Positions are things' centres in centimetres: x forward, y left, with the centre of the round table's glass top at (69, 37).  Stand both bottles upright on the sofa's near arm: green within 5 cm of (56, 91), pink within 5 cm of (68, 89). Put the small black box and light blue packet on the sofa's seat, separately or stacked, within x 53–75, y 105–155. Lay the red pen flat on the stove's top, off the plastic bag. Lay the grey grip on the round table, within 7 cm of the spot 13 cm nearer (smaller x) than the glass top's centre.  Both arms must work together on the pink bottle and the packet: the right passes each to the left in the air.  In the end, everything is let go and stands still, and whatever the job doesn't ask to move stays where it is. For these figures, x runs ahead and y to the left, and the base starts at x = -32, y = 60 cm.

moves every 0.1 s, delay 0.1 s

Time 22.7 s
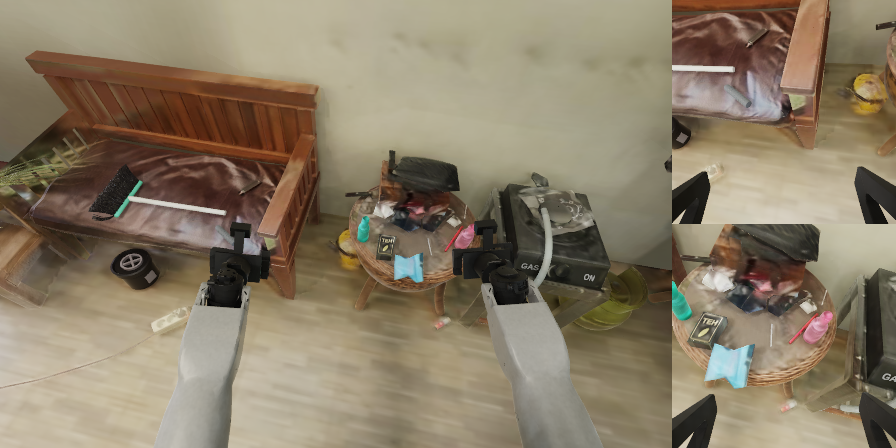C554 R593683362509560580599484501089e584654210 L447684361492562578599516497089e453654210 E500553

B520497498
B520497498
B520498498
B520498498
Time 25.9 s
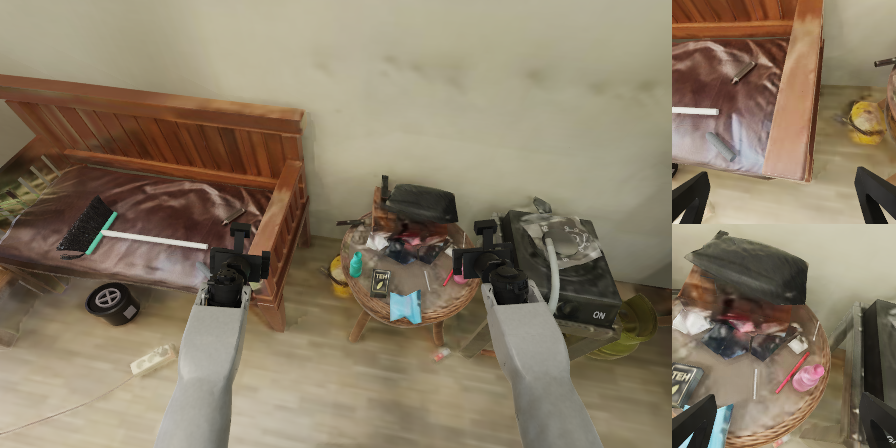C553 R585683369508560580599484502089e577654217 L439684366491562578599516498089e447654215 E500553

B520498498
B520498498
B520498499
B519498499
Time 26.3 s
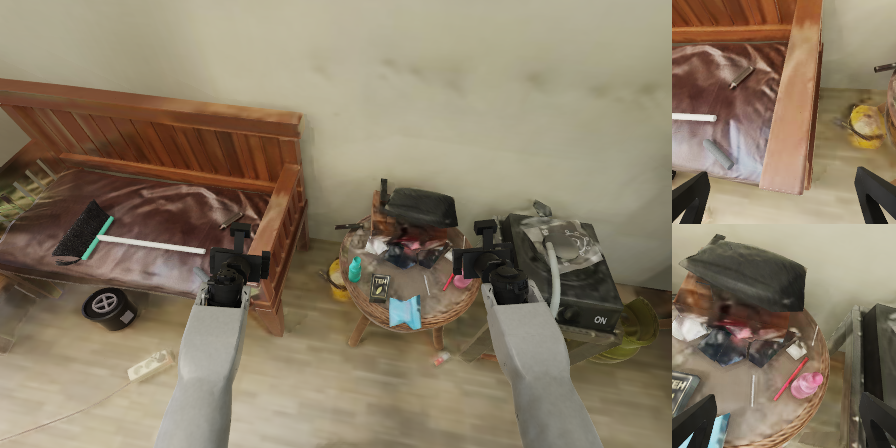C553 R588682368509560580599484501089e580653216 L442683366492562578599516498089e449654215 E500553

B519498498
B519497498
B520497498
B520497498
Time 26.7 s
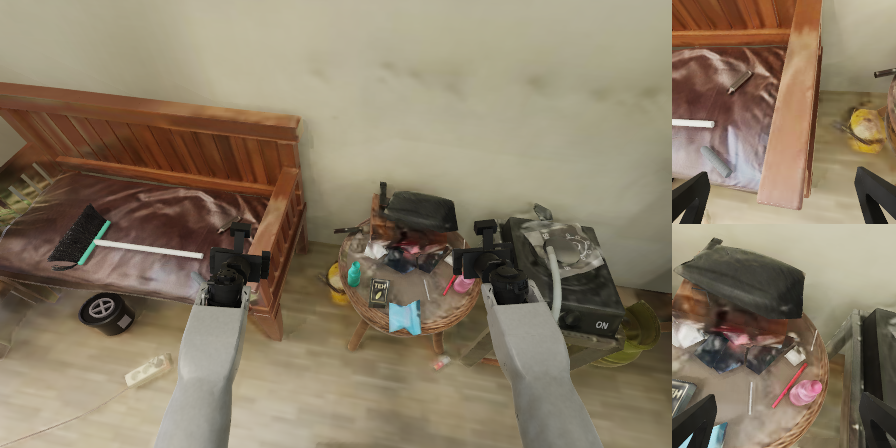C553 R588680365509560580599484501089e579651213 L441681364492562578599516498089e448652212 E500553

B520498499
B520498499
B520498498
B520498498
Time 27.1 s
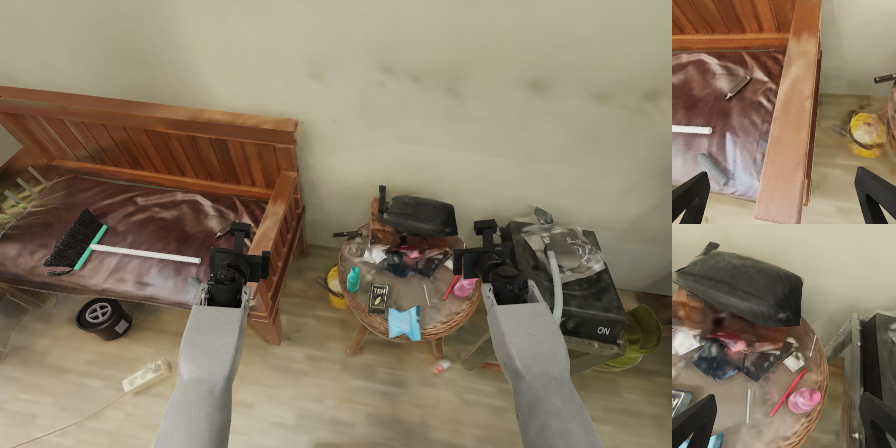C553 R591680368508560580599484502089e583652216 L445682365491562578599516498089e453652214 E500553

B520498498
B520498498
B520498498
B520497499
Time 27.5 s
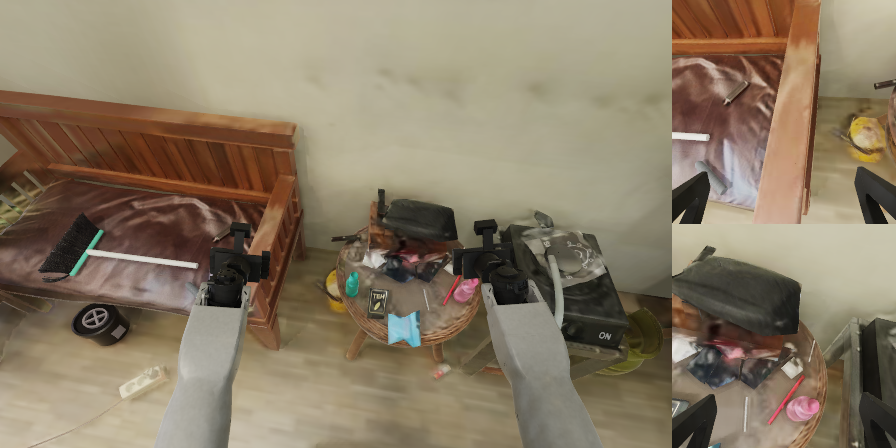C554 R588682364508560580599484502089e581654212 L441683361491562578599516499089e450654209 E500553

B520497499
B520497499
B520498498
B520498498
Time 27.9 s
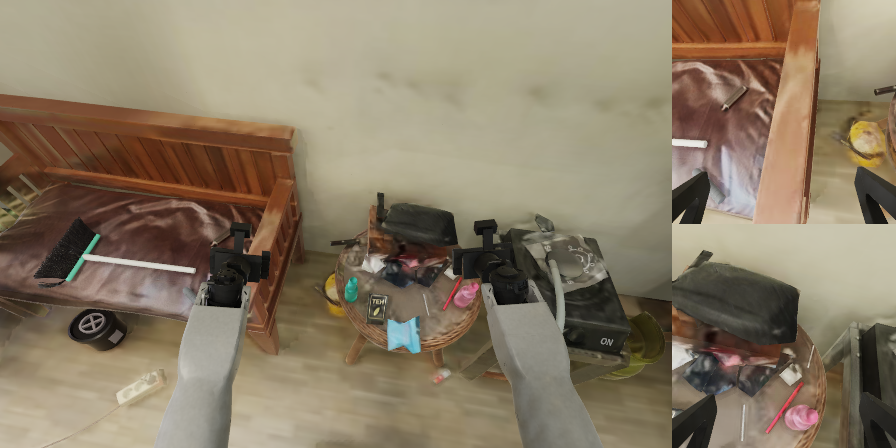C553 R588680365509560580599484501089e580651213 L442681363492562578599516498089e450652212 E500553

B520498498
B520498498
B520498499
B520498499
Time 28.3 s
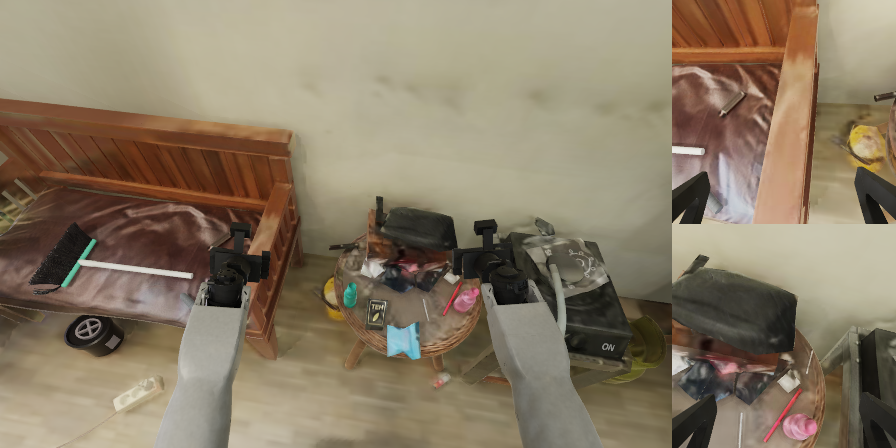C554 R590681364509560580599484501089e581653212 L444682362492562578599516498089e451653211 E500553

B520498498
B520497498
B520497498
B520497498
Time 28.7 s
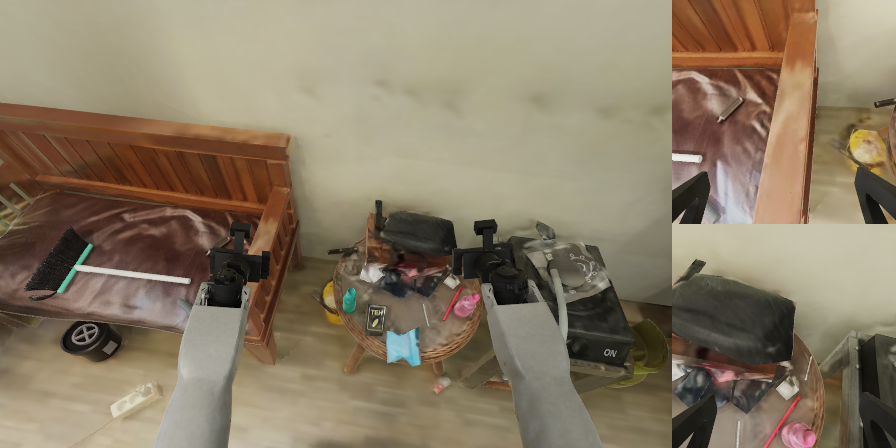C553 R588680367508560580599484502089e581652215 L442681364491562578599516499089e451652213 E500553

B520498499
B520498499
B520498498
B520498498
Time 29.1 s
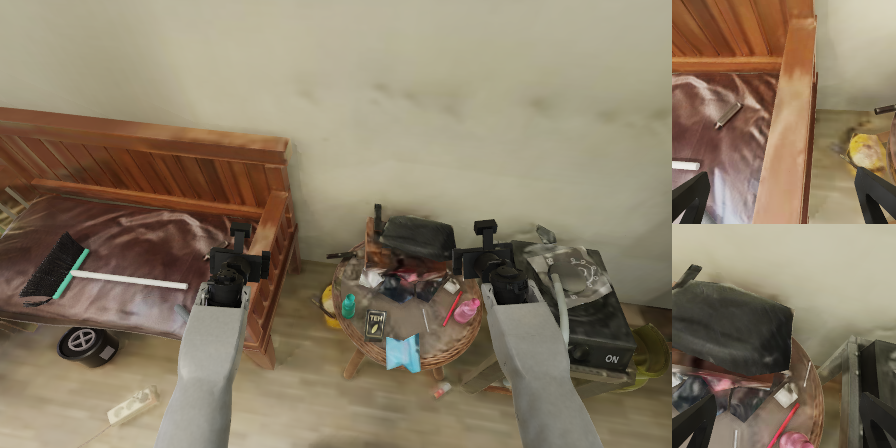C553 R586684364509560580599484501089e577655212 L440685363492562578599516498089e447655212 E500553

B520498498
B520498499
B520498499
B520497498
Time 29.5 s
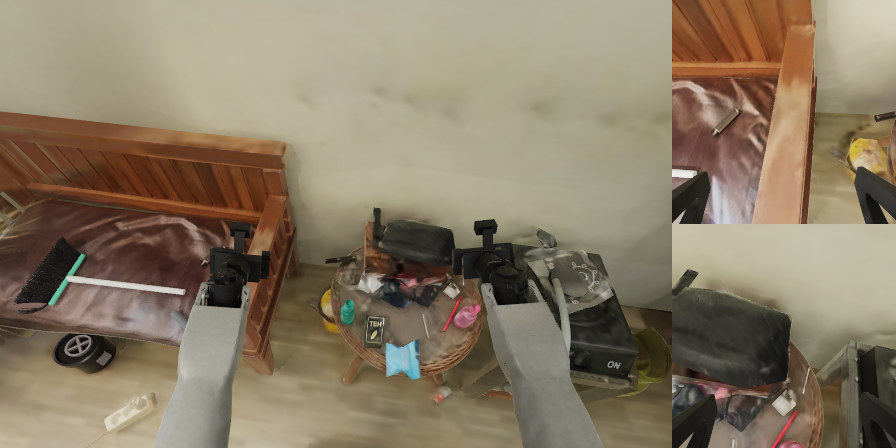C554 R589682366508560580599484502089e582653213 L443683362491562578599516499089e452654211 E500553

B520497498
B520497498
B520498498
B520498499
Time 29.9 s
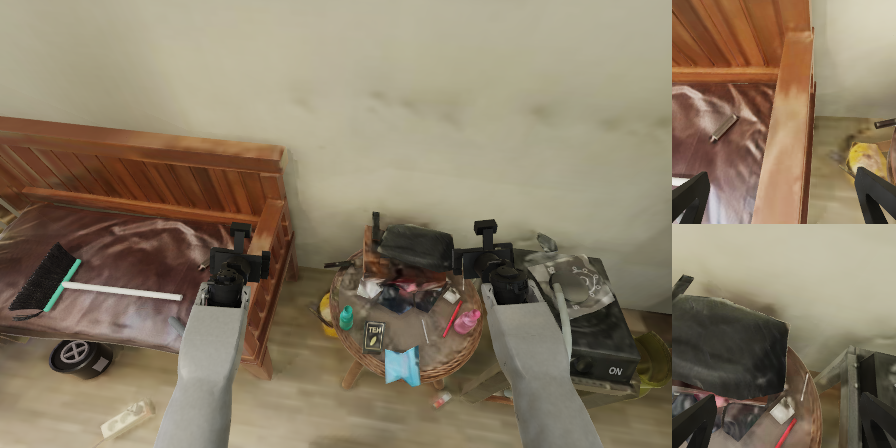C553 R589680367509560580599484501089e581651215 L443681366492562578599516498089e450652215 E500553

B520498499
B520498498
B519498498
B519498498
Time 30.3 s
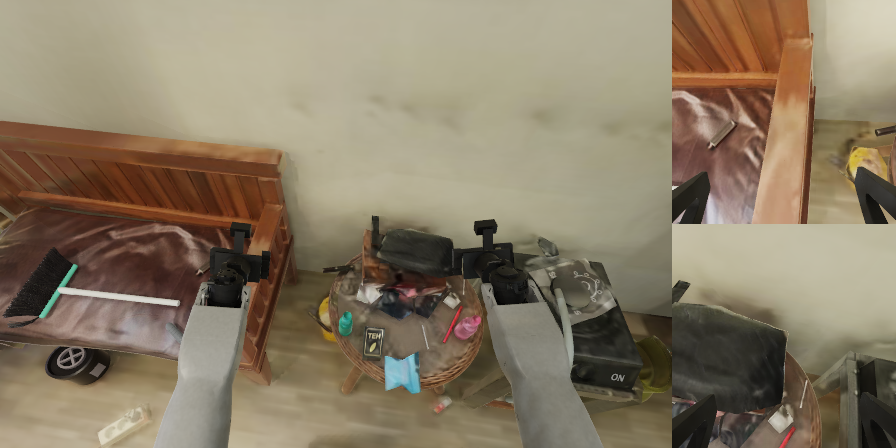C554 R590682366508560580599484502089e583653214 L444683364491562578599516498089e452654212 E500553

B519498498
B520498499
B520498499
B520497499
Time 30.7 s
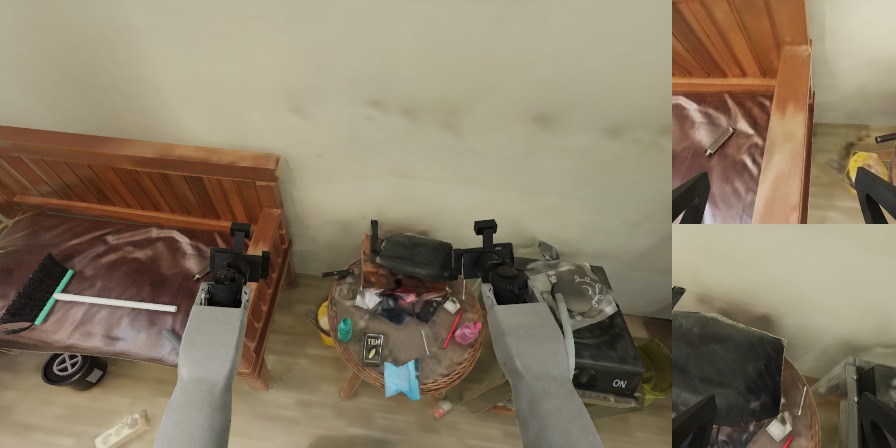C554 R590682366508560580599484502089e583654214 L444683363491562578599516499089e452654211 E500553

B520497498
B520497498
B520498498
B520498498
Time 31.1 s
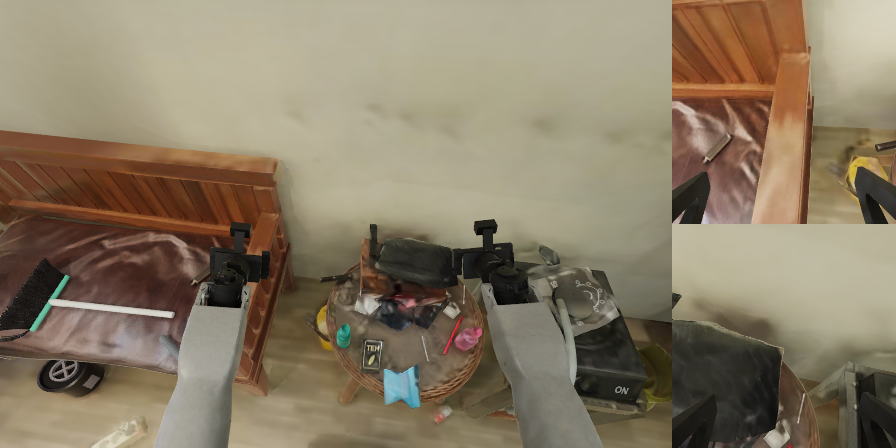C553 R587684366509560580599484501089e578655213 L441685365492562578599516497089e447655213 E500553

B520498498
B520498498
B520498499
B520498499
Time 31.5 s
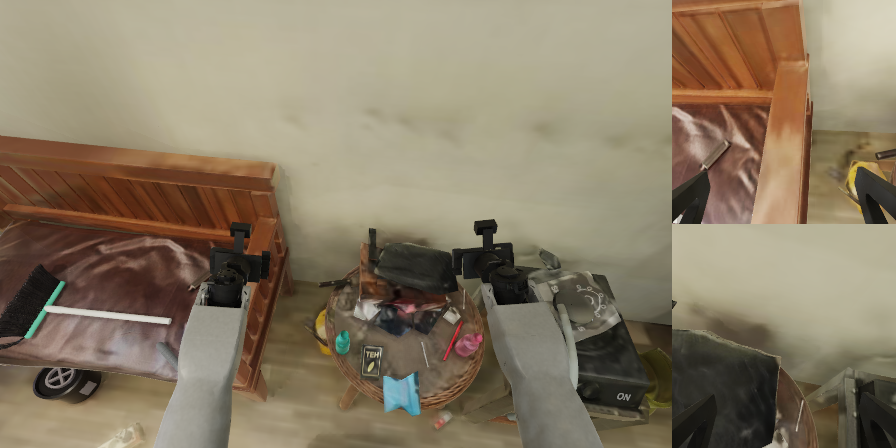C553 R594682370508560580599484502089e587654218 L448683368491562578599516498089e456654216 E500553

B520498499
B520498498
B520497498
B520497498
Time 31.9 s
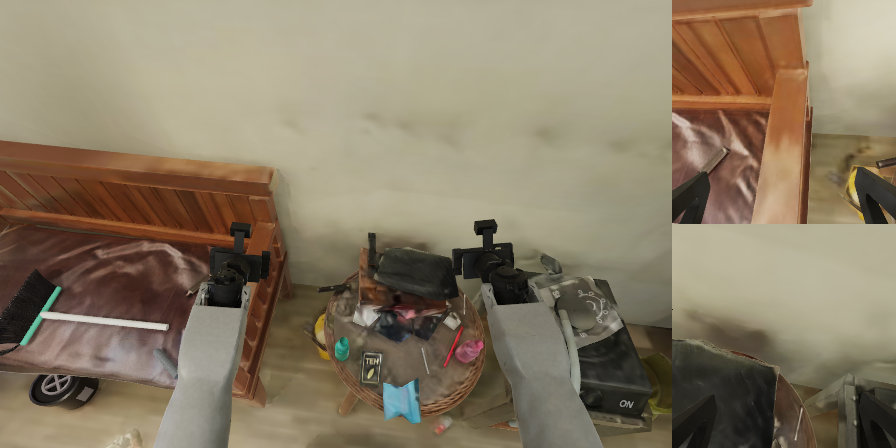C553 R588680367508560580599484502089e581652215 L442681363491562578599516499089e451652212 E500553

B520497498
B520498498
B520498498
B520498499
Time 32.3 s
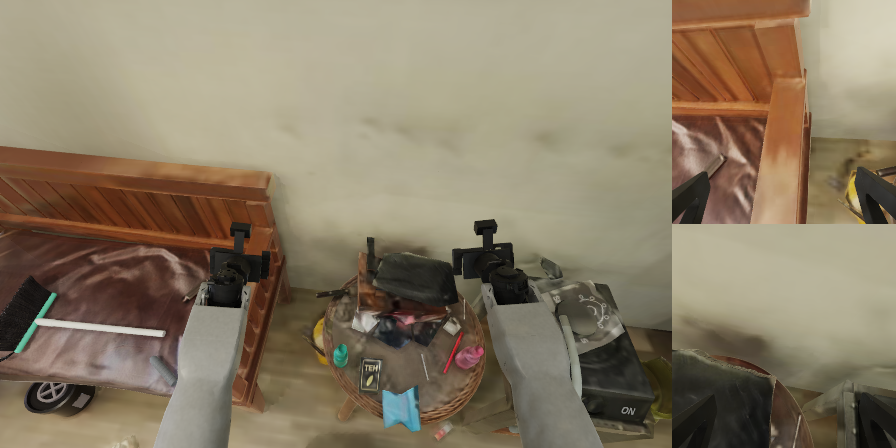C553 R590681369508560580599484502089e582652217 L443682367491562578599516498089e451652215 E500553

B520498499
B520498499
B520498498
B515498499
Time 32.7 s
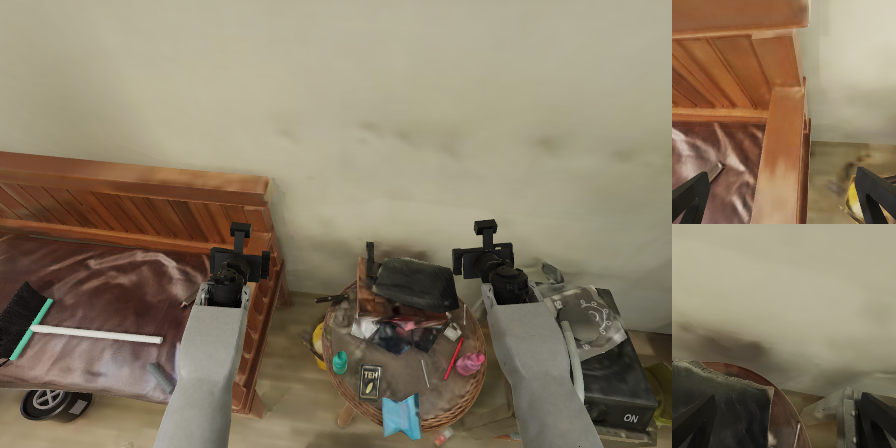C554 R583677365509560580599484502089e575648213 L437678363492562578599516498089e445648211 E500553

B510498499
B505499499
hold
hold
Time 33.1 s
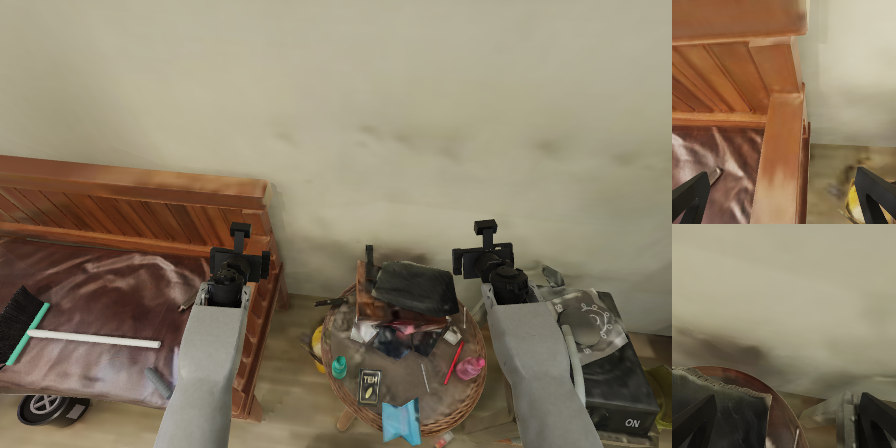C553 R588681362509560580599484501089e579653210 L442682361492562578599516498089e449653209 E500557

E500578
E500578
E501535
hold
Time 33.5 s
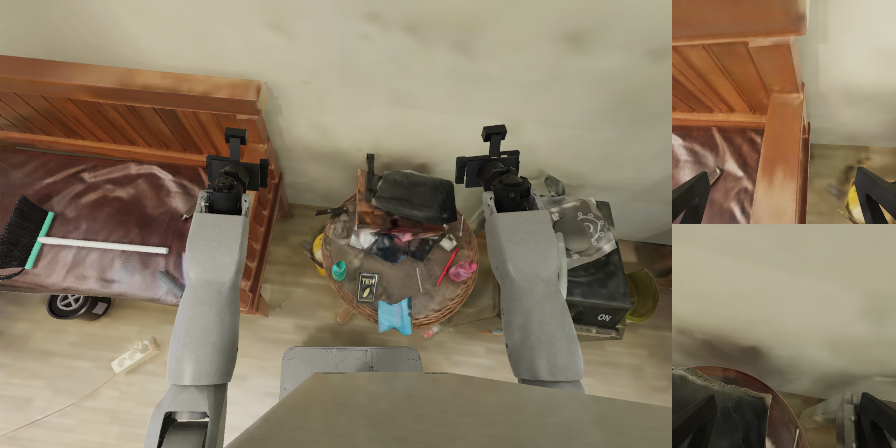C568 R588676367508560580599484502089e581647215 L442677363491562578599516499089e450647212 E500568

hold
L505502497499504500500
L509504494498508500500
L512506490496513501500
L511508487495515502500
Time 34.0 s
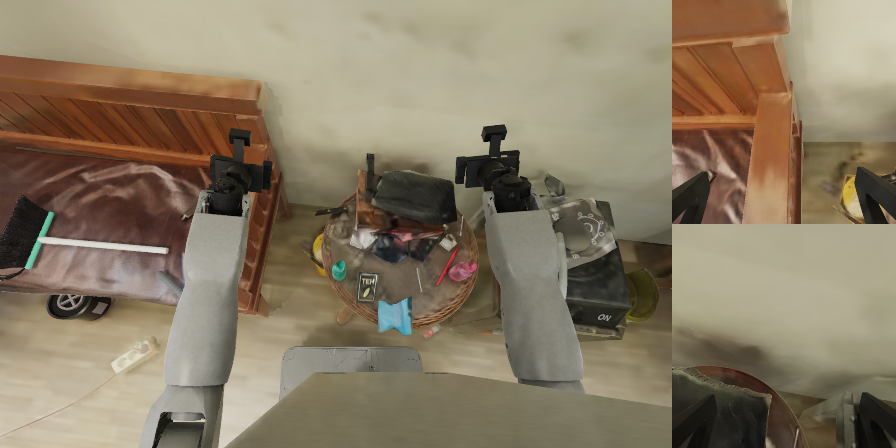C568 R588676367508560580599484502089e581647215 L447678361501564577598515486089e443646211 E500568

L512509485495517502500
L513509485495518501500
L515509485495518502500
L514509486495518503500
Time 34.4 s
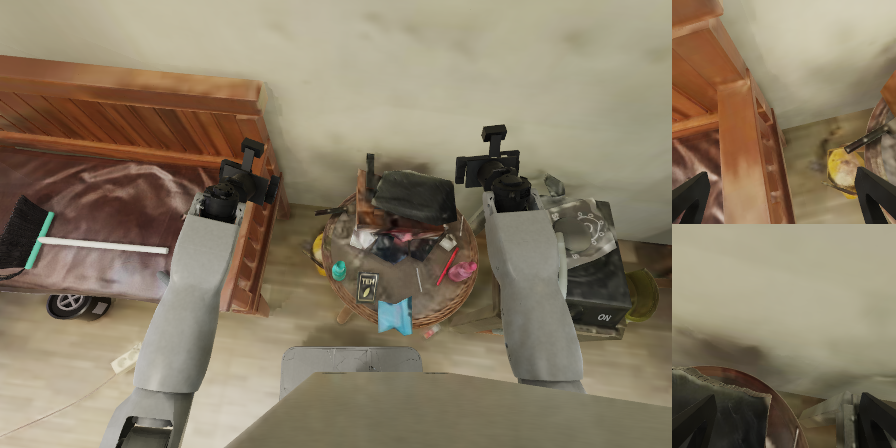C568 R588676367508560580599484502089e581647215 L454683355520570568591514460089e430643210 E500568

L514508486495518503500
L513507487496518503500
L512506489497518503500
L513508489496518504500
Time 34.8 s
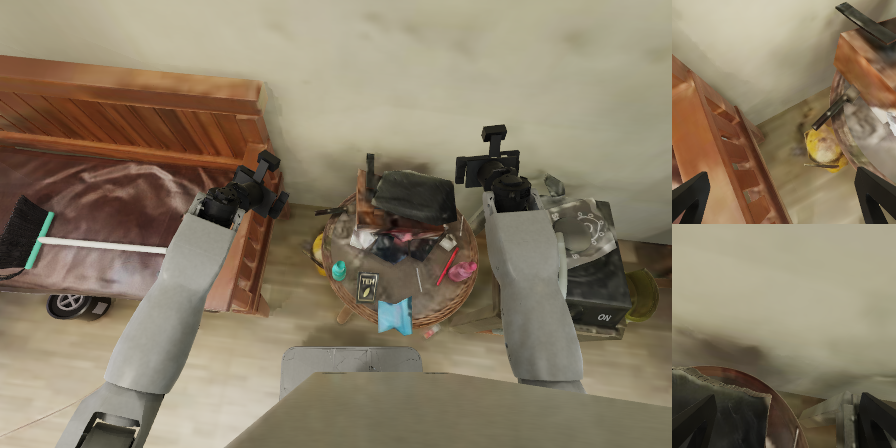C568 R588676367508560580599484502089e581647215 L462686349534574558579512440089e419639212 E500568

L513509488496518504500
L513507490497518504500
L512506490497518505500
L513507490497518505500
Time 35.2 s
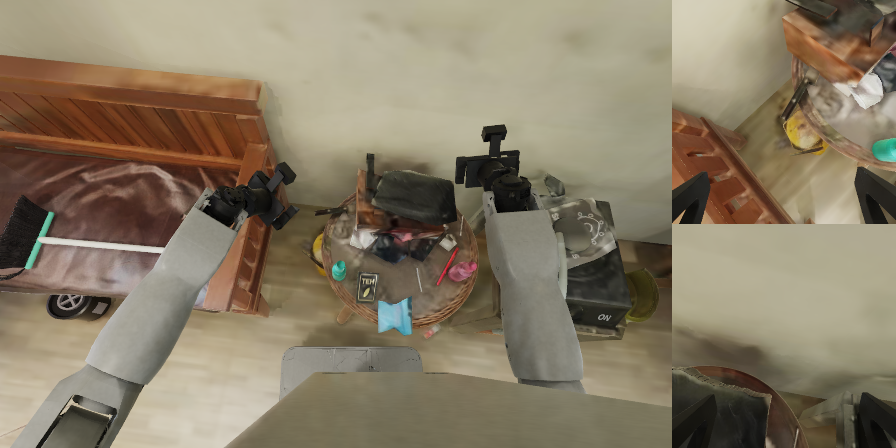C568 R588676367508560580599484502089e581647215 L470690343543579543560510420089e410635218 E500568

L513506491497518505500
L513506491498517505500
L513506491498517505500
L515507490498518505500
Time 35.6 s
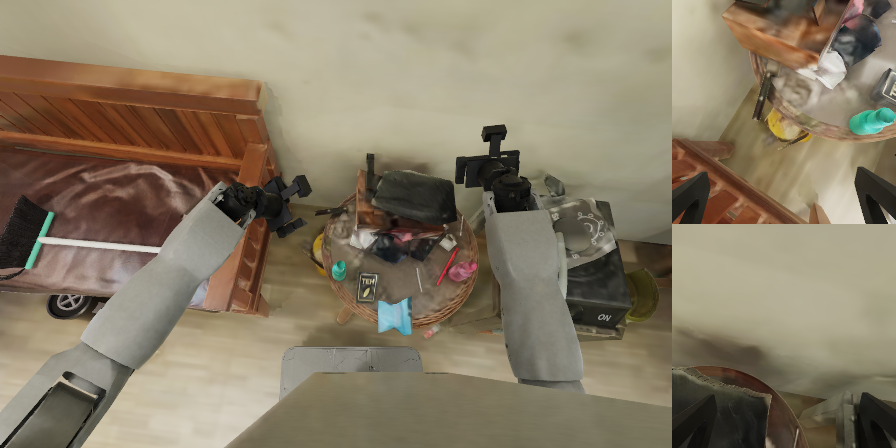C568 R588676367508560580599484502089e581647215 L477694337548584527536509407089e405631225 E500568

L515507491499518505500
L515506492499518505500
L515506491499518505500
L515506491500518505500
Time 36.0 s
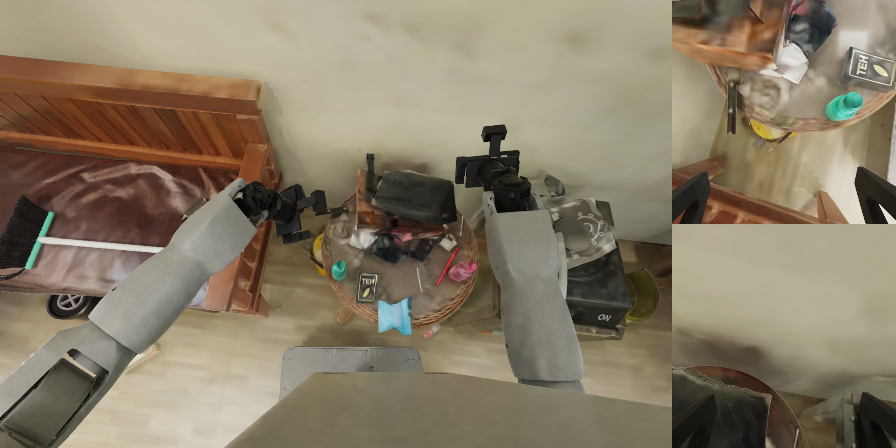C568 R588676367508560580599484502089e581647215 L485698330547587511510508401089e404629233 E500568

L515506492500517505500
L516507491500518506500
L517506491501518506500
L520505491501518505500
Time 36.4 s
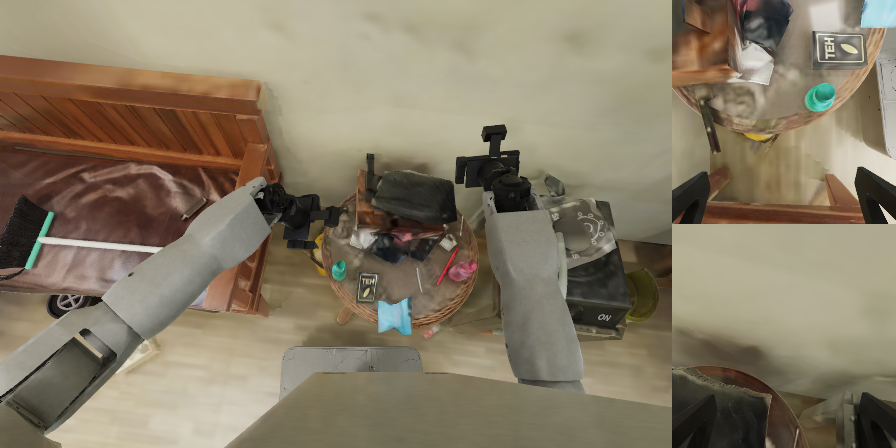C568 R588676367508560580599484502089e581647215 L490702325541591500484507402089e405628240 E500568

L521505491501518504500
L520507491501518504500
L519507491501518505500
L520508491502518505500
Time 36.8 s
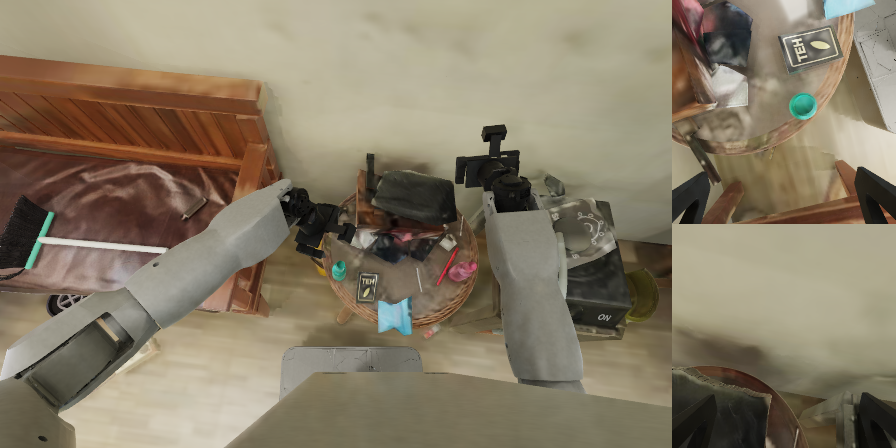C568 R588676367508560580599484502089e581647215 L498706319532594489455505411089e410628247 E500568

L521509493503518504500
L520510493503518504500
L519511492503518505500
L520511492503518505500
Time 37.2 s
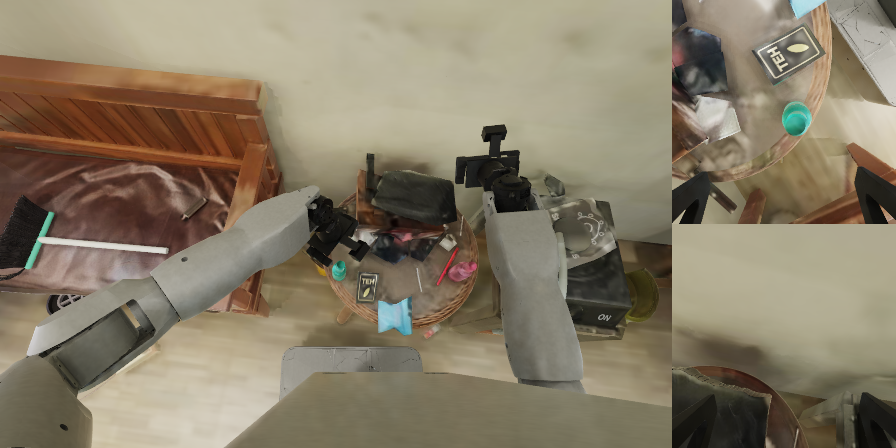C568 R588676367508560580599484502089e581647215 L504711315524596486436505423089e415629252 E500568

L521511493503518504500
L522511493503518503500
L521511493504518503500
L520511493504518504500
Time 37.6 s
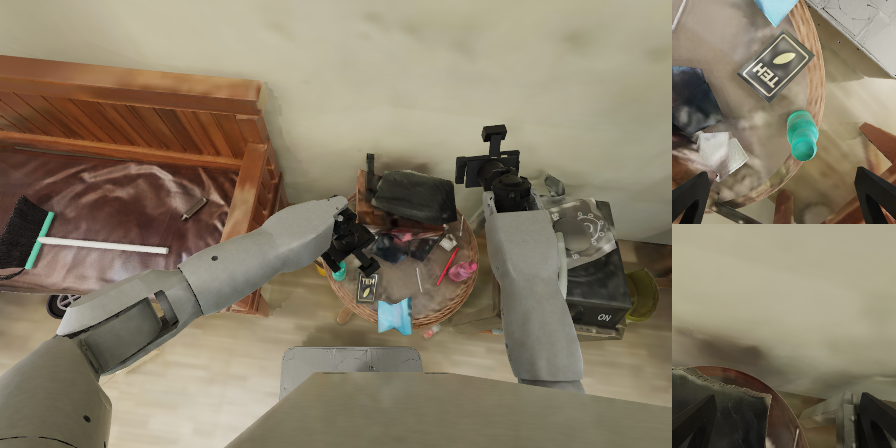C568 R588676367508560580599484502089e581647215 L512716311515598485418504443089e422630256 E500568

L520512492504519503500
L521511493504519503500
L521511493505518503500
L521512493505518502500
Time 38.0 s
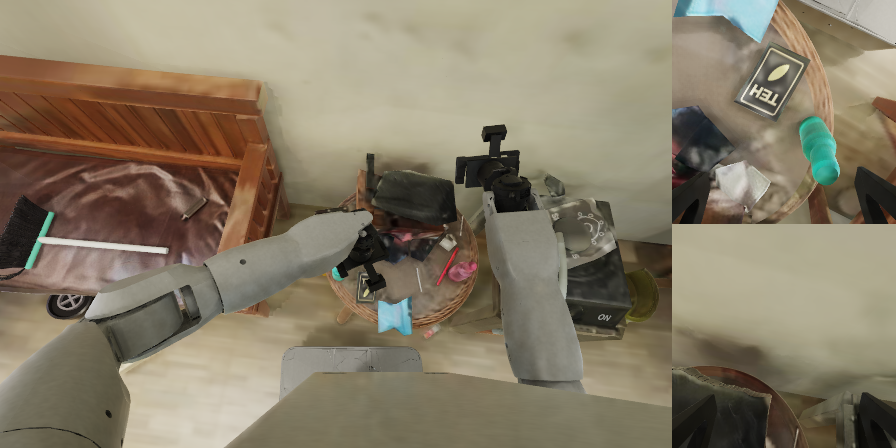C568 R588676367508560580599484502089e581647215 L519722307506599488406501466089e428631260 E500568

L519513494505518501500
L516515495505518502500
L511518498505518502500
L509520499505517501500
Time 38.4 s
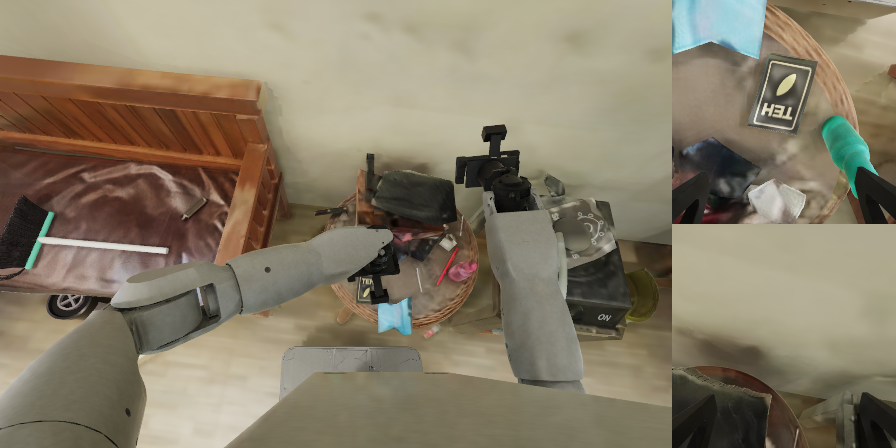C568 R588676367508560580599484502089e581647215 L525730303501600495400501495089e435631262 E500568

L505512501503510500500
L501511502502506500500
L500512503502505500500
L498514504502505501500
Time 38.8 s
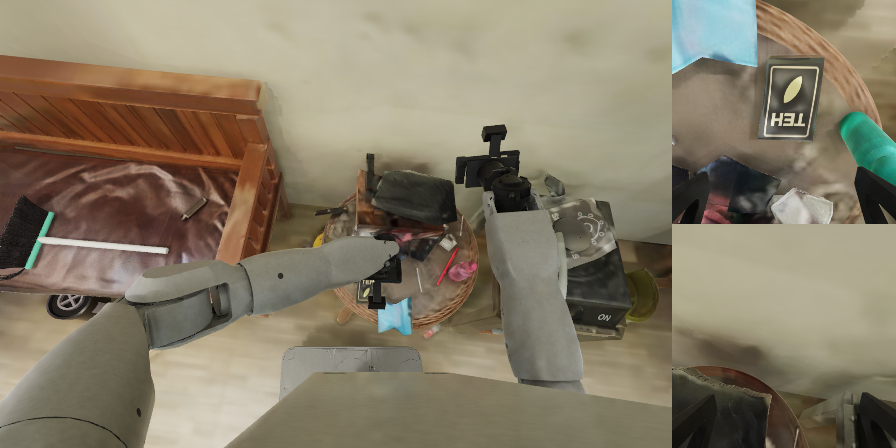C568 R588676367508560580599484502089e581647215 L525734304501600498400501504089e437631263 E500568

L501511500501504501500
L503508500501503500500
L503506501
L501507501500502500500
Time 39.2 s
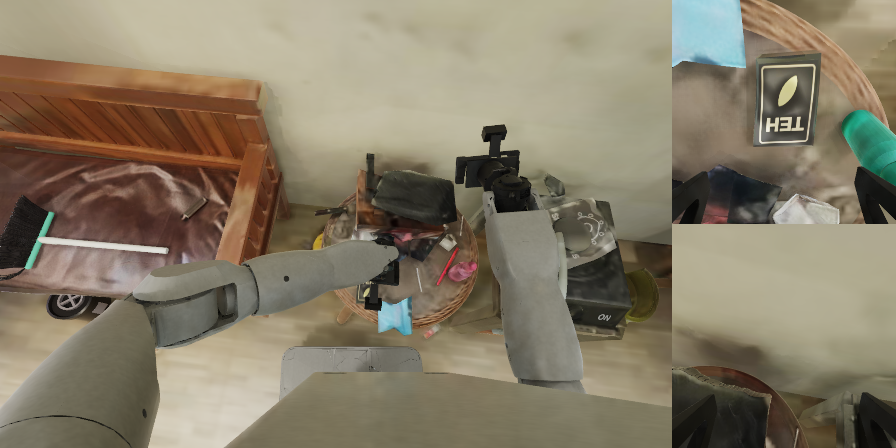C568 R588676367508560580599484502089e581647215 L526738304500600499400500509089e439632264 E500568

L500507501
L500508501501502500500
L501505501
L501502500e503503495
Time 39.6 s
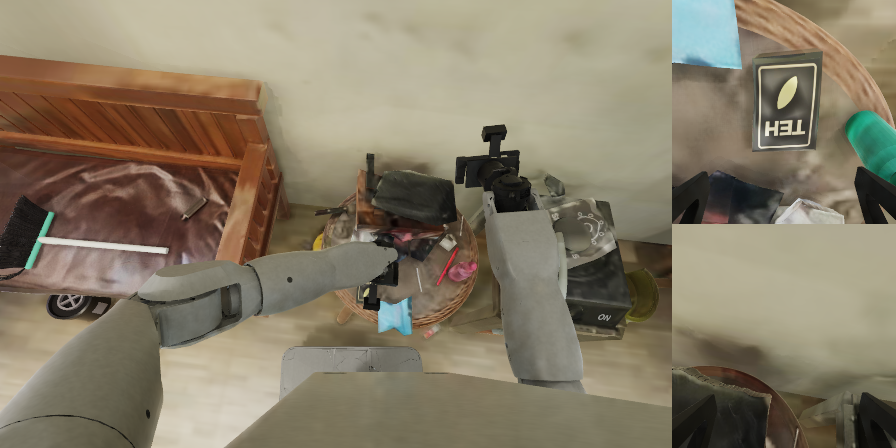C568 R588676367508560580599484502089e581647215 L525741304500600500401500511089e440632264 E500568

Le502503495
L502500499
L501502497
L500502497
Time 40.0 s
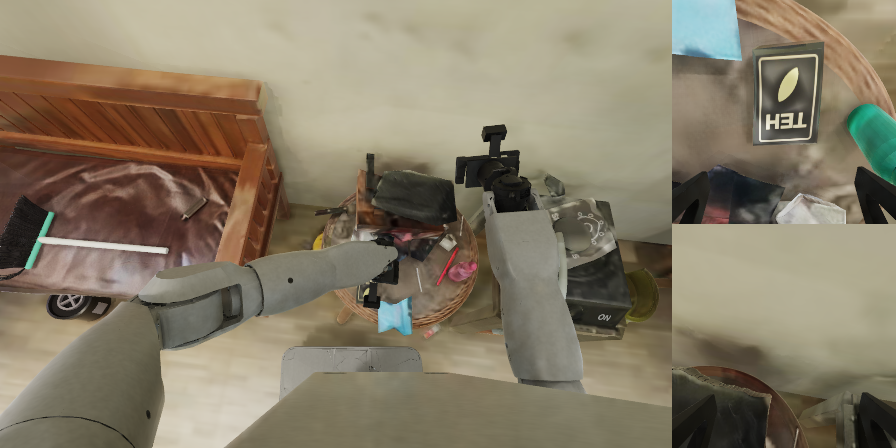C568 R588676367508560580599484502089e581647215 L526741305500600501401500511089e441632263 E500568

hold
hold
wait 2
L500509501
L499518501
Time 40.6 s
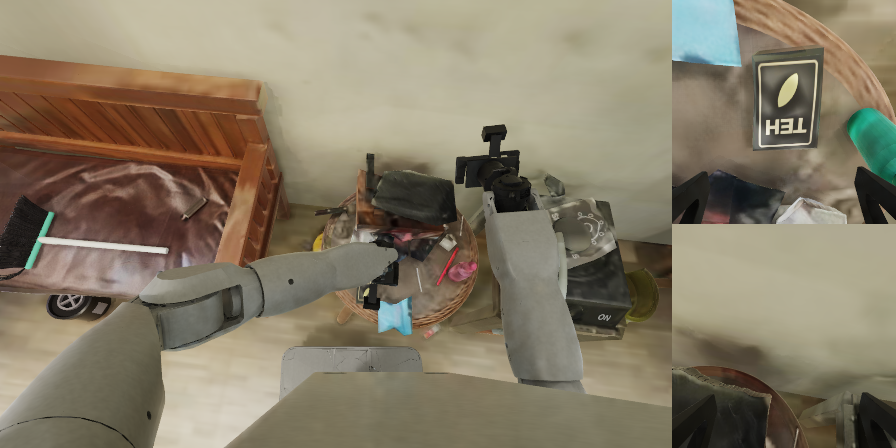C568 R588676367508560580599484502089e581647215 L526742305500600500401500511089e442633263 E500568

L499527501
L499532499
L501533498
L502531499
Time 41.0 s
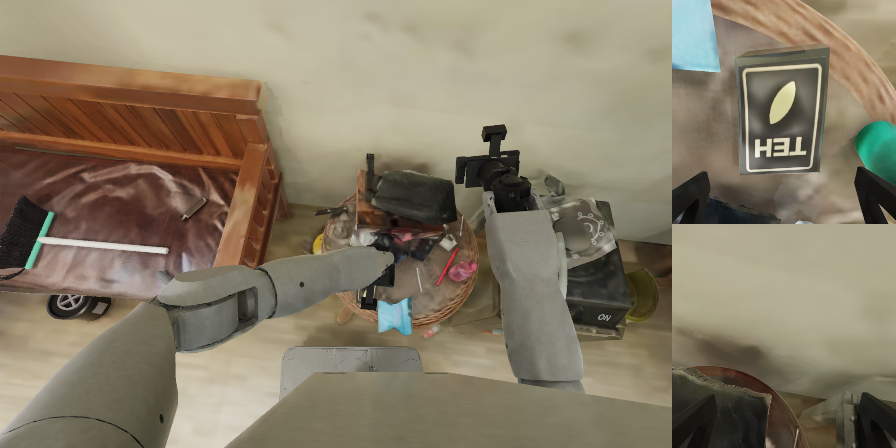C568 R588676367508560580599484502089e581647215 L524754305500600500401500511089e449634262 E500568

L503527499
L502523499e526506491
L502516500e520505491
L501513497
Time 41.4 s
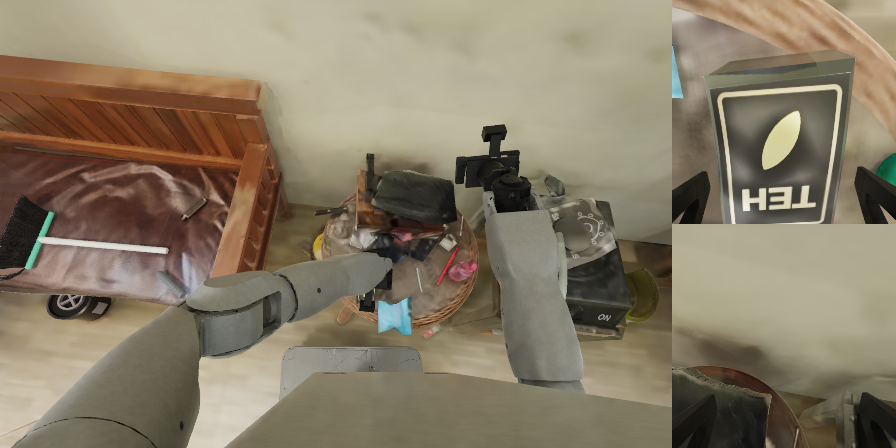C568 R588676367508560580599484502089e581647215 L525763306500600501401500512089e457636260 E500568

L501507498500501500460
L501502500500501500460
L501500501500500500473
L500499502500500500485
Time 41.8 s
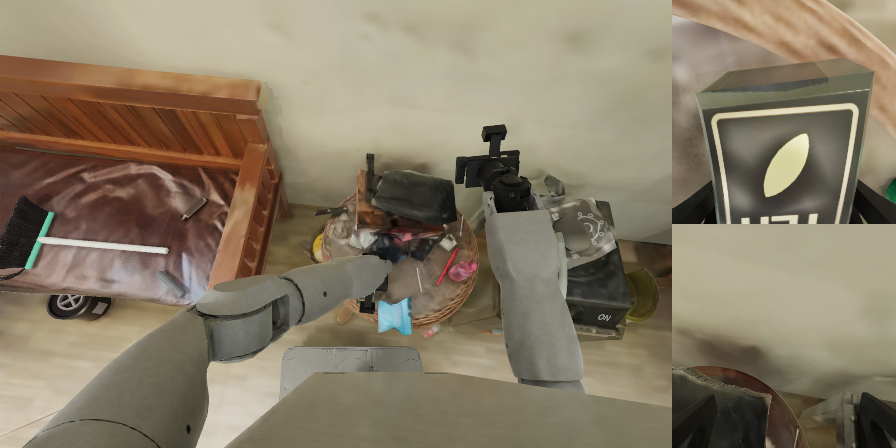C568 R588676367508560580599484502089e581647215 L525765305500600500401500512065e459637259 E500568

L500499501500500500485
L500500501500500500485
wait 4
L499491500
L498482500
L496472500
L490468501
